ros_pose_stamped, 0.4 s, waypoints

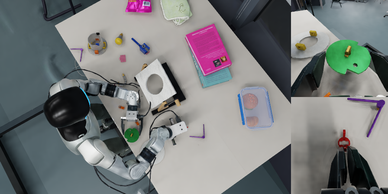R 375 -240 20, 69 -17 -70, -23 -97 0, 3. L 161 -131 42, -54 -81 -25, -83 56 1, 71. Camera 157 -260 1229, 12 20 -97, 85 -53 0
right_pose: {position: {x: 0.3753, y: -0.2404, z: 0.0196}, orientation: {x: 0.916, y: -0.109, z: 0.384, w: 0.044}}
right_gripper: {position: 0.0032}
left_pose: {position: {x: 0.1605, y: -0.1307, z: 0.0423}, orientation: {x: 0.374, y: -0.696, z: 0.287, w: 0.542}}
left_gripper: {position: 0.0707}

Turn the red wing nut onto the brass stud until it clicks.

right_pose: {position: {x: 0.3744, y: -0.2404, z: 0.0532}, orientation: {x: 0.917, y: -0.103, z: 0.383, w: 0.042}}
right_gripper: {position: 0.0000}
left_pose: {position: {x: 0.1617, y: -0.1302, z: 0.0423}, orientation: {x: 0.376, y: -0.695, z: 0.287, w: 0.541}}
left_gripper: {position: 0.0587}
